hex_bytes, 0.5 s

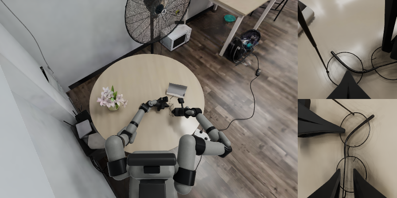R 175 1171 530, -52 77 37, 85 48 22, 17. L 135 1186 590, 86 51 3, 3 1 -100, 0. Camera 1201, -2 87 49, 100 2 0

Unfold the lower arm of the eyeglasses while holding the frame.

83A80590076D78382AD1C8037FC801800800800FFF
